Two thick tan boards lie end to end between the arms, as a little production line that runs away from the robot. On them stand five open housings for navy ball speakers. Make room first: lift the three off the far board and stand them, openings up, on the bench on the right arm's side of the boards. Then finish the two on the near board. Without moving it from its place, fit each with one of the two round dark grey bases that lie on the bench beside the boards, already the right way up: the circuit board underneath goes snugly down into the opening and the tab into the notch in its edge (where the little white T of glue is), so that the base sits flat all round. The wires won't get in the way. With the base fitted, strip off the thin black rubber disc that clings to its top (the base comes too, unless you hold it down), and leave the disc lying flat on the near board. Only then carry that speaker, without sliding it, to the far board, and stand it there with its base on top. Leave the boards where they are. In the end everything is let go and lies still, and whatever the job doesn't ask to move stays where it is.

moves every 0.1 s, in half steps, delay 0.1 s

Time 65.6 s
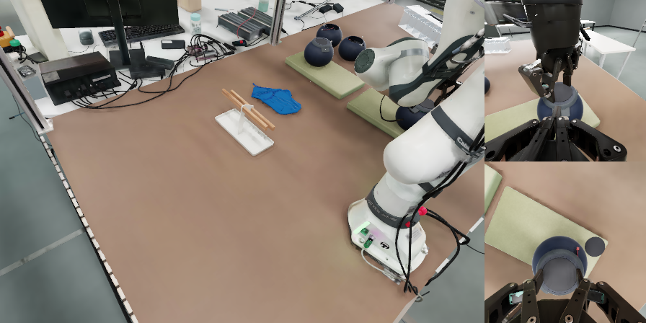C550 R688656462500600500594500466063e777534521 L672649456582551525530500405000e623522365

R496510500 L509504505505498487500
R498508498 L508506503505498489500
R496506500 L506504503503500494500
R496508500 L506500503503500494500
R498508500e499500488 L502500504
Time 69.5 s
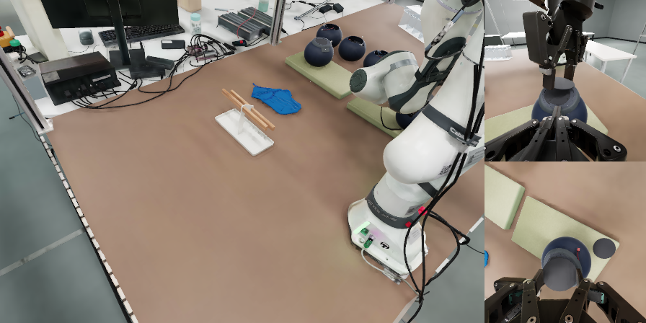C550 R690650462476597509591526467063e794526510 L678656458586542528530500405000e616526379

R506490503
R511486505
R511488505
R506494501
hold
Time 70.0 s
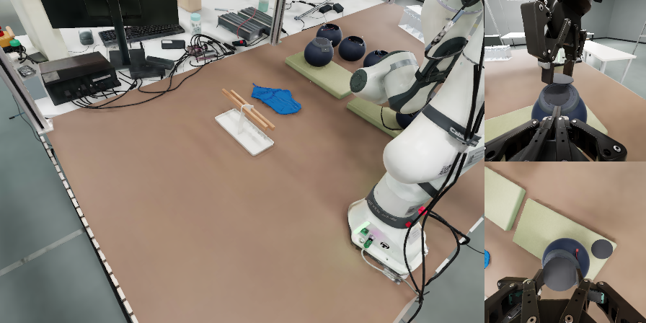C550 R692648463476597509591526467063e797525509 L679656458586542527530500405000e616526379

hold
hold
R500496516500492498490 L498494500
R500492530501484494490 L498488500
R495492557503470488490 L479482492
R492496571504458483490 L462480486
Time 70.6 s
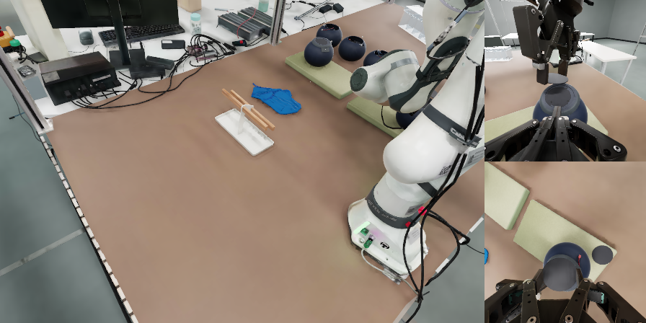C550 R691647468478597508595523477063e797525510 L678654458586542528530500405000e617525377

R481522579502454482490 L447498478495496511540
R476546573500454482490 L446518472490492521540
R478576553498454482490 L474550471481484543540
R477584547498454484490 L497570476474478555540
R482590532499460488490 L521570489478478555540
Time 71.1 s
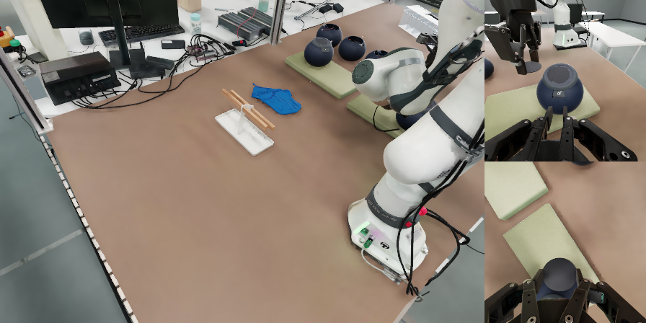C550 R688658486492600503598507520063e788528517 L667660452572563529539498408026e622523367

R485594524499468490490 L520558500483482542540
R490586515499478492490 L505536507490490519540
R491576509500486496490 L499514508497498504540
R493546505500492500490 L494498503502500498531
R496530500 L500498498500500500522
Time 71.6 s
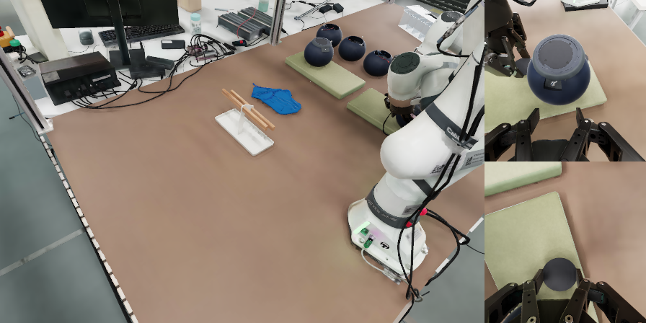C550 R685680491500600500591500542063e771539525 L670670452552581528549499413071e625524372

R498512500 L502500500500500502513
R498510500 L500500500
R498508500
R498504502
R498502500500500500514
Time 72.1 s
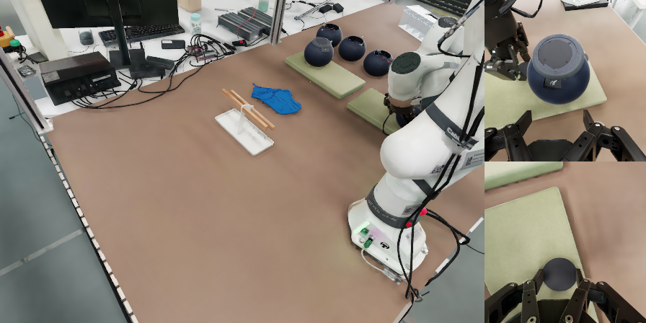C550 R685684491500600500591500542063e768541525 L670669451551581529549500413089e626524371

R498500500500500500514
R498500500500500500514
R500500500500500500506
hold
hold
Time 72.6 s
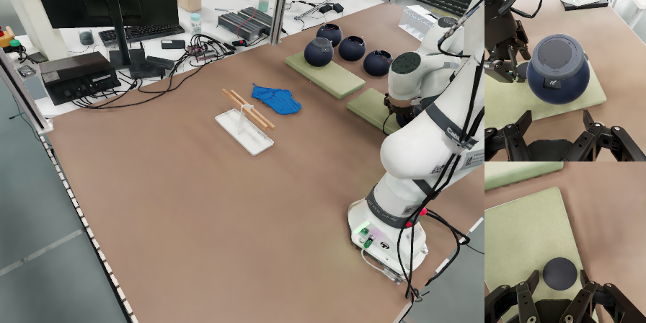C550 R685684491500600500591501542077e769540525 L670669451551581529549500413089e626524371

R500492500
R500482500
R502448500502486500500
R508420499502474500500
R518396496500454498460
R525394493498436498460
R537398488498434498460
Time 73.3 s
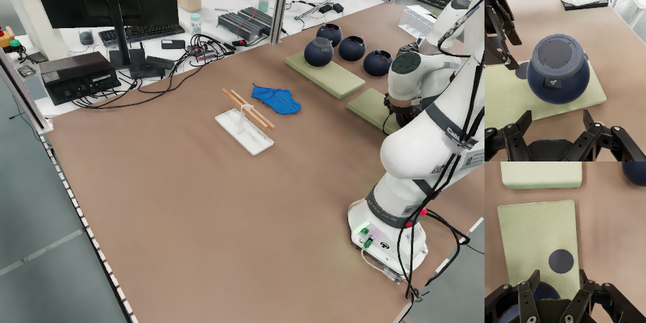C550 R686666490499600500575500566069e780533523 L670669451551581529549500413089e626524371

R548404482500434500460
R565424468500432500460
R572442461500434500460
R569478452500434498467
R562500446500432500477
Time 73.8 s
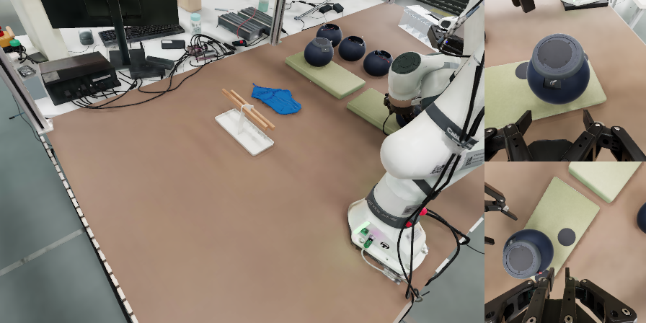C550 R700646482499600500519500598019e800524512 L670670451551581529549500413089e626524371

R527536442498434498487
R498556450498436500500
R479556462498454500500
R481540478500470500500
R491512493502486502500
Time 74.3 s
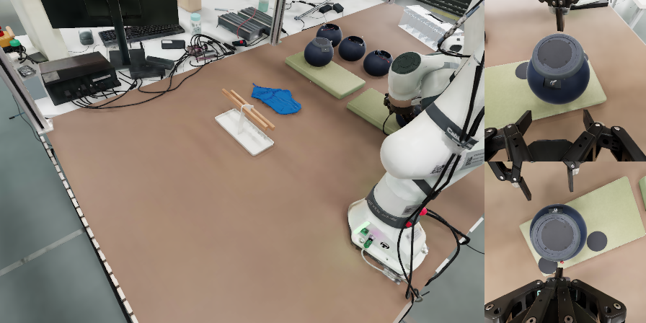C550 R704655470500600499466501594000e795525513 L670670451551581529549500413089e626524371

R499502494
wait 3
R500498500
hold
R498500498
R496502498
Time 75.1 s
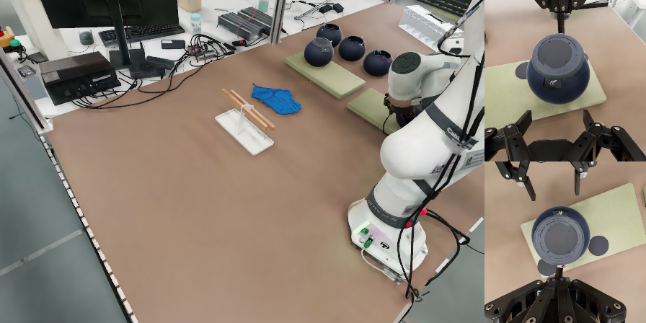C550 R703656468500600499462501593000e793526514 L670670451551581529549500413089e626524371

R494502499
R490502499
R492502497
R492500497
R496500498
R496500500
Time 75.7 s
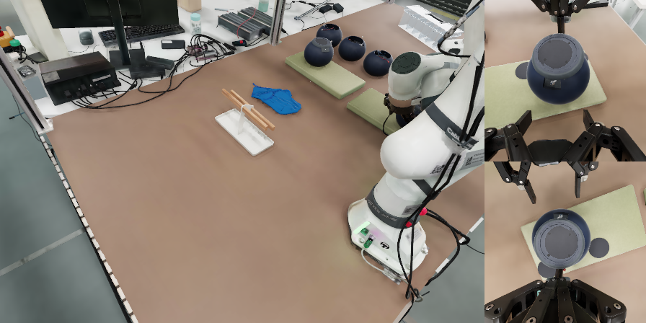C550 R702656468500600499462501593000e791526515 L670670451551581529549500413089e626524371

hold
hold
hold
hold
hold
hold
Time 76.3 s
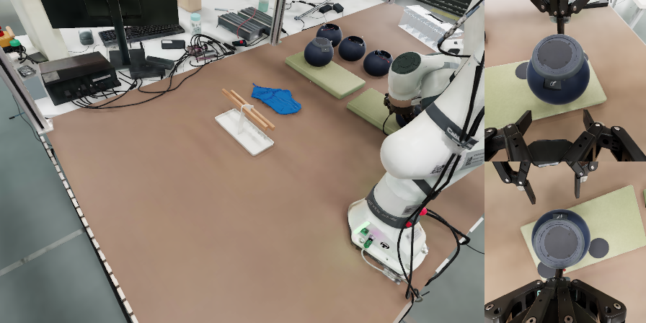C550 R701657468500600499462501593000e791527515 L670670451551581529549500413089e626524371

hold
hold
L500496502500502500460
L500494502500504498460
L500490504500506498460
L498488504500508500460
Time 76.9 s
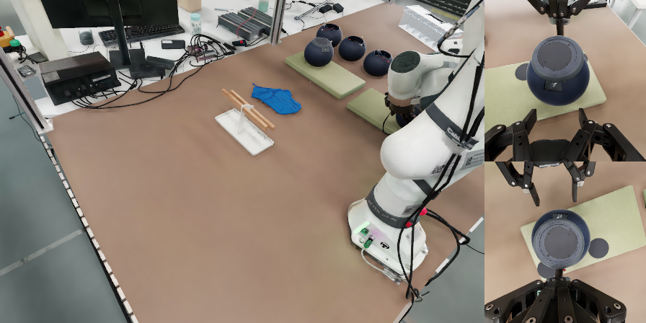C550 R701657468500600499462501593000e791527515 L670669452552581528547500412071e626524371

L498486504500510500465
L500486504498510500474
L499486506498508498484
L501486506500508500493
L502488504500506500500
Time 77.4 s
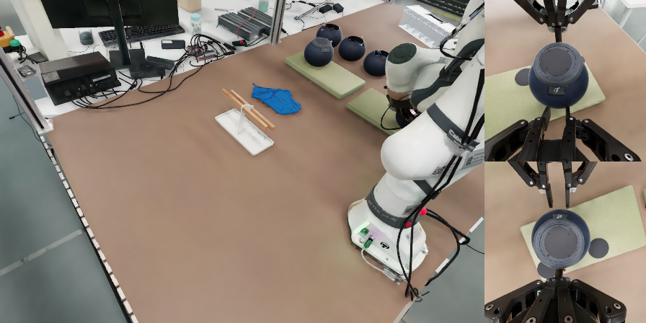C550 R701657468500600499462501593000e791527515 L670666454554581524540500408030e626523369

L502492502
L504496502
L506498501
R498500500 L508500499
R498502498 L508500501
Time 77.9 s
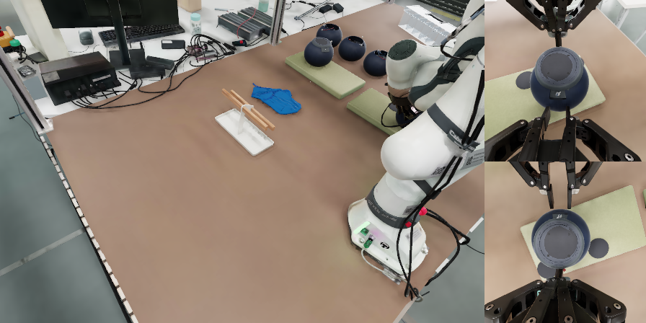C550 R701656468500600499462501593000e791527515 L671665455554581523538500408030e626523369

L504500502
hold
hold
hold
hold
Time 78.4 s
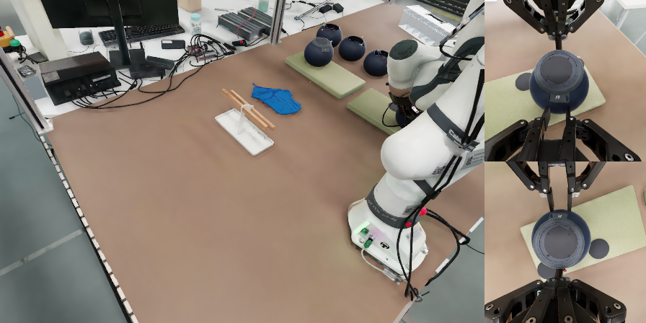C550 R701657468500600499462501593000e790527516 L672665455554581523538500408030e626523369

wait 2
R500502500
R500504500
R500506500
R500508500
R498508500
R498506500
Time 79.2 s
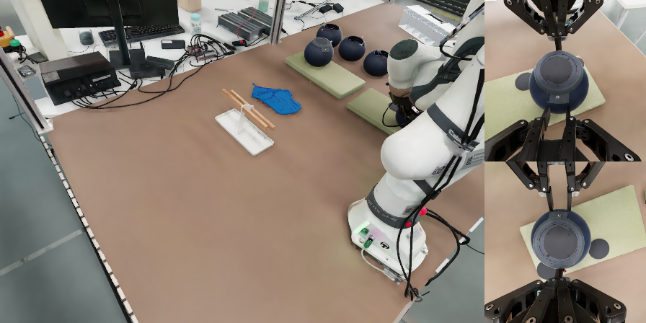C550 R701658468500600499462501593000e790527516 L672665455554581522538500408030e626523369

hold
hold
hold
hold
hold
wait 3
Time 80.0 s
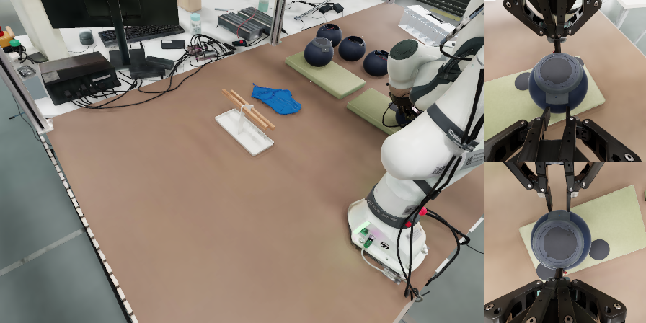C550 R700658468500600499462501593000e789527516 L672665455554581522538500408030e626523369

R504500500
R506500501 L496498498
R511500505498498502540 L492498497500502500540
R513498509497496504540 L487500493500500500540
R514506516488488514540 L487504491500496500540
R511514521480478520540 L489506491500494500540
R508526529475474527540 L493508491500492500537
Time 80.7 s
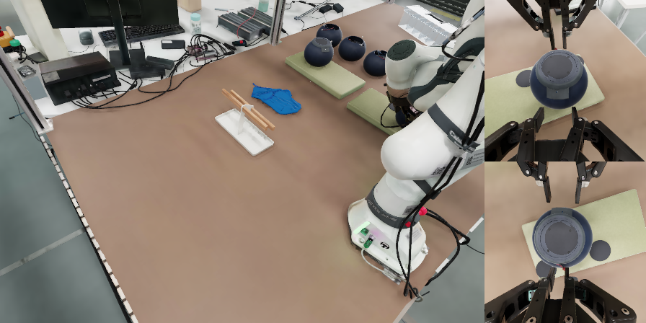C550 R702659470494600493455503589027e794525514 L670665454554581523539500408056e626523368

R502522520475476525540 L497512492500492500528
R500514514484484518540 L502508496502496502519
R497510510486486518538 L504512498502496502510
R497510508490488515529 L502508500
R497518512486486518520 L503514496500494500500
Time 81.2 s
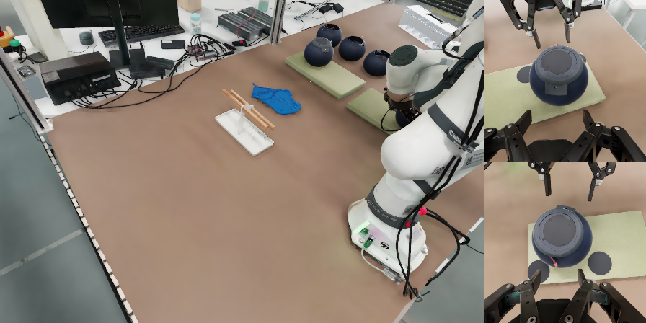C550 R702664474478594475439507579074e797525514 L669667453553581526544500410089e626523368

R495514513490486517511 L502508500
R493518511486486522500 L504510498500496500500
R495514509490488517500 L502506500
R495518511488488520500 L504510498500496502500
R493510511492488517500 L504508500
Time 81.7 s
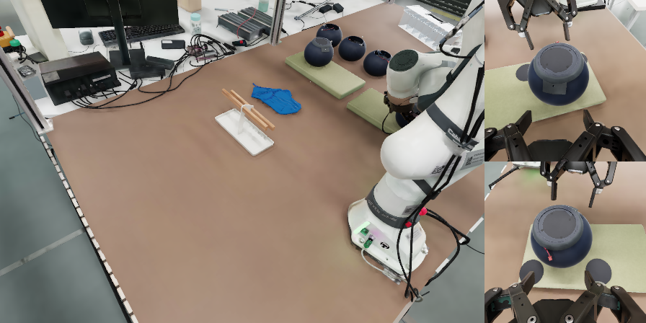C550 R701668476468587462429504570089e788530530 L670668452552581528547499412089e626524370

R497510508492492515500 L504506500
R497508508493492513500
R500502500497496508500
hold
R498496502
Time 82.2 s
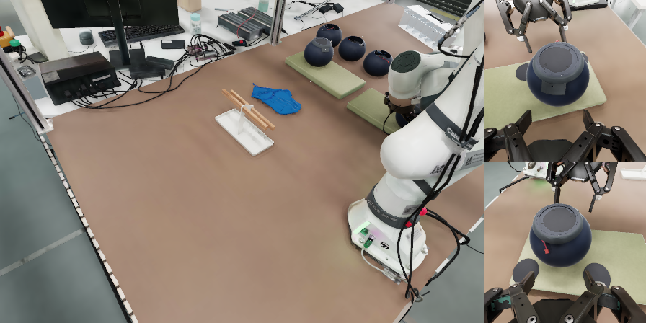C550 R700671478462580454424501565089e780544556 L670669452551581528548500412089e626524371

hold
hold
hold
hold
hold
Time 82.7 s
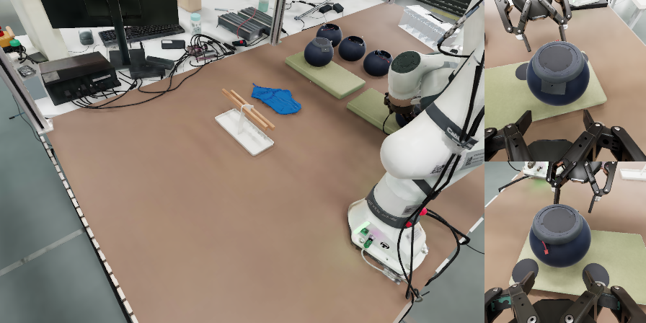C550 R700670478462581455424500565089e780543555 L670669452551581528548500412089e625524372

hold
R500504498 L504506502
R498508496 L506510503
R491520491 L511522507
R486530486 L515528508
R484534484 L517532510
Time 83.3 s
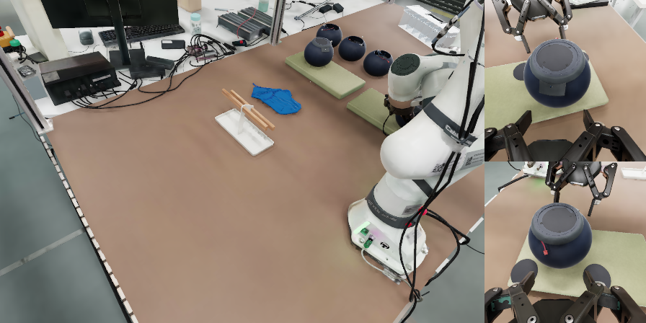C550 R699672477462581455424500565089e778545555 L672672453551581528548500412089e624525376

R484532484 L516528512
R484522486 L514520512
R488516485 L515514508
R489508489 L513506509
R489504489 L513502509
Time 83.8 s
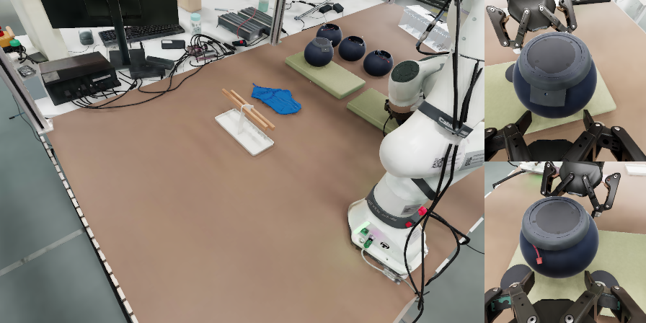C550 R696678473462581455424500565089e770552555 L676678455551581528548500412089e622530387

R489502489 L511500509
R493502489 L511500507e516500498
R493500493 L508496503e517498492
R493498493e500488484 L509492505
R493486493e508478481 L509480505
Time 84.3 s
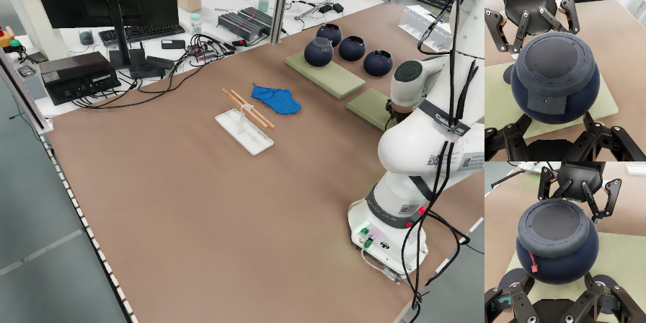C550 R695678471462581455424500565089e769552553 L677679456550582528549500413089e624530388

R493476495 L509472507
R495470493 L511464505
R495470493 L511464505
R495476495 L511472505
R495482495 L509478505
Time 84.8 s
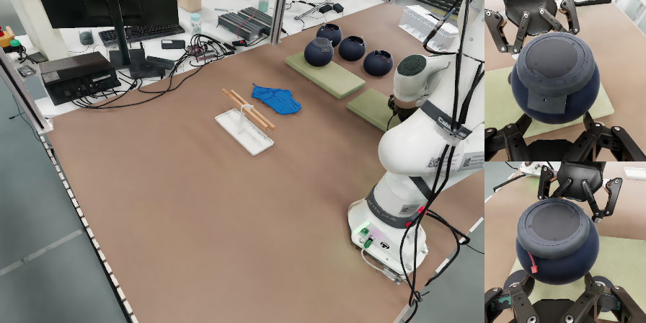C550 R695674471462581456424500565089e772546550 L677674456550582528549500413089e625528383

R495490493 L509486505
R493492493 L509490505
R493494493 L509490505
R493494493 L509490505
R493494493 L509492505
R495494493 L509492505
R495496495 L509492505
R493496495 L509492505
R493494495 L509492505
R493494495 L509492505
R493496495 L509492505
R493496495 L509492505
R493496495 L509492505
R485494506 L500490518
R476494519 L492490531
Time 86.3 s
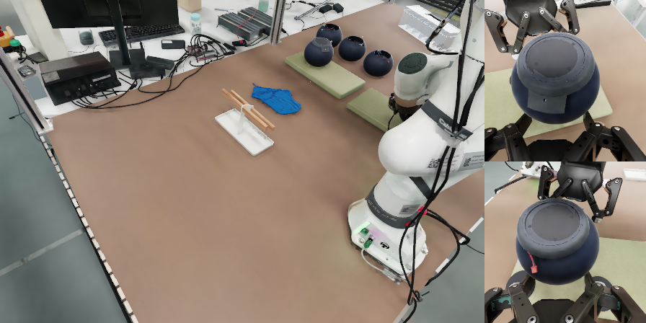C550 R695672472462581456424500565089e774544549 L677672456550582528548500413089e625527381

R459492547 L475490557
R447492565 L463492575
R440492574 L456492586
R440494572 L455494582
R442496567 L457496580
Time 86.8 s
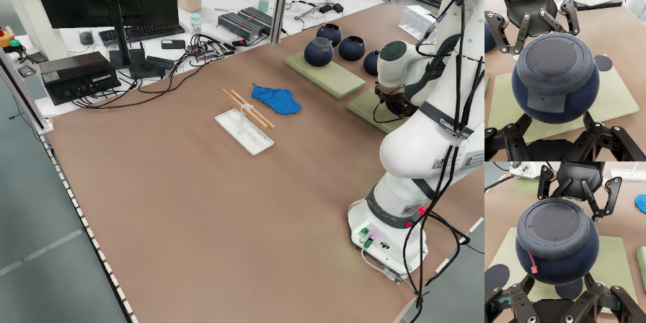C550 R684671487462581455424500565089e778541549 L666671472551581529549501413089e620529387

R442496569 L457496582
R442496569 L457496582
R442498569 L457498580
R442500567 L457500580
R440500568 L457500580
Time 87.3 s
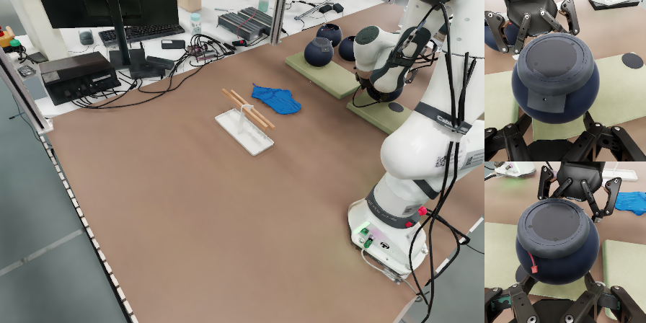C550 R670671508461581455424500565089e778542550 L652671492551581529549501413089e613534395

R440502568 L455502580
R440504570 L457502582
R442506569 L457504582
R442508569 L457504582
R442510567 L457508580
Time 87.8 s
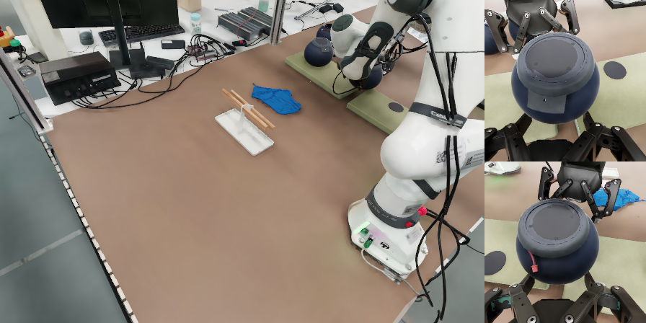C550 R656671529461581455424500565089e773548554 L638671513551581529549500413089e608543406

R440514568 L457512580
R447518559 L464516571
R453520548 L471518560
R473518523 L488516536
R485516506 L500514518e491522513
